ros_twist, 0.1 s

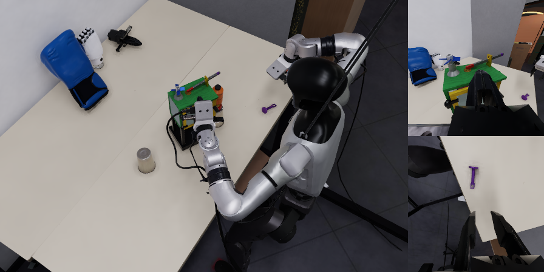R 188 -274 112, 10 5 -99, 95 -30 8, 30. L 332 54 248, 63 -78 0, -78 -63 0, 0. Camera -96 729 1237, 29 -48 -83, -85 -52 0

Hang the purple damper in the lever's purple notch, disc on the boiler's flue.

right_twist: {linear: {x: 0.014, y: 0.049, z: -0.014}, angular: {x: 0.14, y: -0.17, z: -0.14}}
right_gripper: {position: 0.030}
left_twist: {linear: {x: 0.000, y: 0.000, z: 0.000}, angular: {x: 0.00, y: 0.00, z: 0.00}}
left_gripper: {position: 0.000}
